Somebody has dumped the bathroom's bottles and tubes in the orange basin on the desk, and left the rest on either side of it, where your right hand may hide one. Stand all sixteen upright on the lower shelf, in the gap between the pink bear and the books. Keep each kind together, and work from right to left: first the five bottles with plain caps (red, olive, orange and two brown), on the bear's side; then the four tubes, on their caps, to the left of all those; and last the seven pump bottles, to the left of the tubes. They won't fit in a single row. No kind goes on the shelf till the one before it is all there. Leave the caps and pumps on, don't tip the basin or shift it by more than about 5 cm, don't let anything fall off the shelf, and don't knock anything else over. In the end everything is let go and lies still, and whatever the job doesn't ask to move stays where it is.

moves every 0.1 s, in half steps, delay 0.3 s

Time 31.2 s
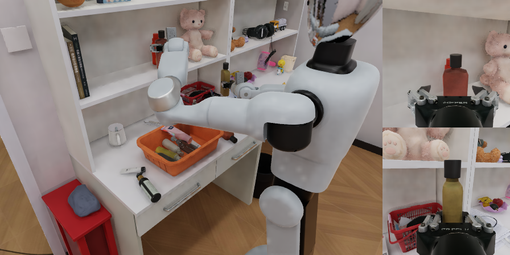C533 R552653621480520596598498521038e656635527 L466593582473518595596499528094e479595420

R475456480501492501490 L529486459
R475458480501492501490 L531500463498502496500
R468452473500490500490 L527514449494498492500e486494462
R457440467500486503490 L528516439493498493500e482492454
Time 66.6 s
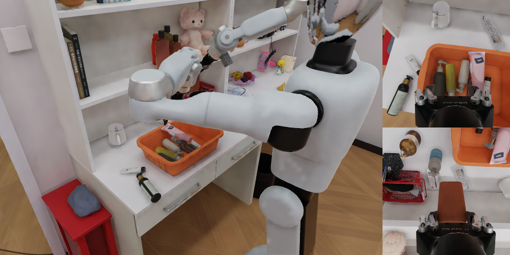C533 R503626580449572546432499427062e624538537 L476656502476594523559496581075e470577399

R495418574
R477432582
R461470573
R455498559
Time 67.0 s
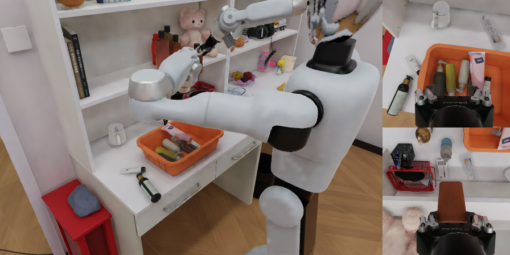C533 R506608593449572547431498428062e628536536 L476656502476594523559496581075e470577399

R466512537
R472510531
R472506528
R477506522
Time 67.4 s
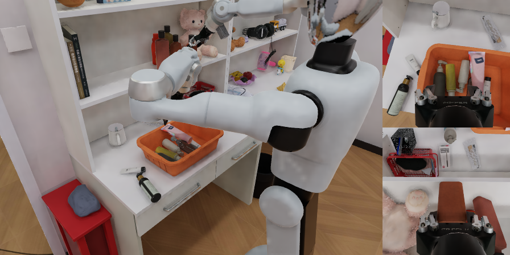C533 R498606604449571548430498428062e620537536 L476656502476594523559496581075e470577399

R482506519
R484506518
R485508513e474494493
R490504508e481488488
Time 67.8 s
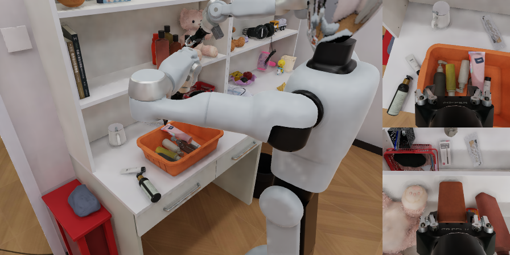C533 R494607609449571548430498428062e614539536 L476656502476594523559496581075e470577399

R496504507
R496504510
R493508507
R496512504
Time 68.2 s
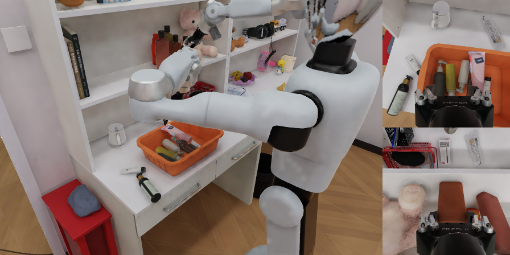C533 R492608611449571548430498428062e610539536 L476656502476594523559496581075e470577399

R497512503
R499510501e493494493
R500510500e493492493
R503510497
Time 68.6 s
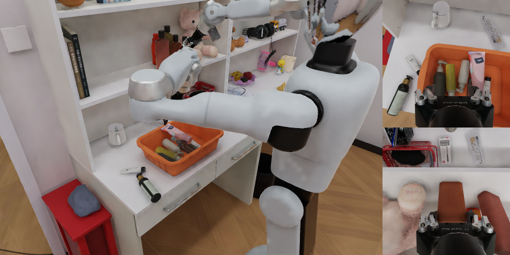C533 R491609612449571548430498428062e609539536 L476656502476594523559496581075e470577399

R503510497
R503510497
R503510497
R501510499
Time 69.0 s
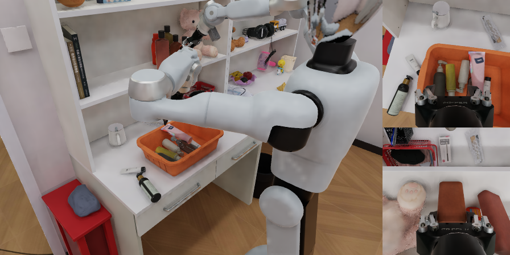C533 R491609612448571549430498429062e609538535 L476656502476594523559496581075e470577397

R501510499
R501508499499500499526 L482490478501500501500
R501508499499500499526 L465482455503502503500
R501506499500500500522 L472484466
R518486481501500501507 L488484475
R538474464 L487480469500500500500
R547466454 L480480468499498499500
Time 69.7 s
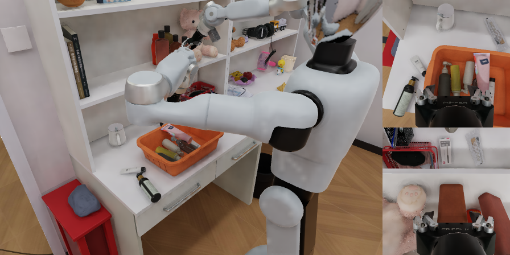C533 R491611612449571548430498429086e610537535 L472653497475594524559496580075e469576391

R549468450e562466483 L491486481
R546470450e559468483 L492488488499500499500
R555492463498496496495 L492492490
R561516475494494492495 L496494496e501480496
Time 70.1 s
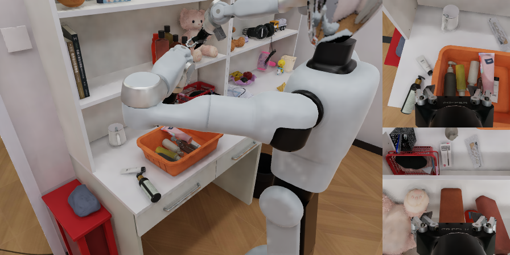C533 R500606603449571548430498429087e619533534 L470650492476594523559496580075e468575387

R566526481494494489500 L497498497e503480497
R558532490494492489500 L496498499
R555540496494492489500
R558548504492494488500
